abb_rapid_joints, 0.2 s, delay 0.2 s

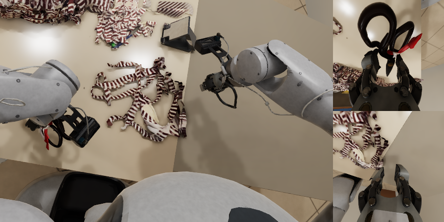R joints 6 -52 -18 -93 4 24 67, 421 -160 130, 4 3 -100, 54 -84 -1, 30. L joints 18 -23 13 -126 58 -44 -55, 234 255 80, -1 1 -100, -90 43 1, 43. Camera 105 224 861, 26 -33 -91, 15 -91 38
T_ROB_R: MoveAbsJ [5.6,-51.7,-17.8,-93.4,3.6,23.8,66.9], vmax, fine, tool0;
T_ROB_R: g_MoveTo 30.2;
T_ROB_L: MoveAbsJ [17.6,-22.9,13.2,-125.8,58.3,-44.2,-54.8], vmax, fine, tool0;
T_ROB_L: g_MoveTo 42.7;

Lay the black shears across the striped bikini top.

T_ROB_R: MoveAbsJ [6.9,-43.6,-17.9,-95.6,2.8,20.3,65.1], vmax, fine, tool0;
T_ROB_R: g_MoveTo 29.6;
T_ROB_L: MoveAbsJ [16.6,-33.8,11.9,-121.2,50.6,-41.0,-61.4], vmax, fine, tool0;
T_ROB_L: g_MoveTo 0.0;
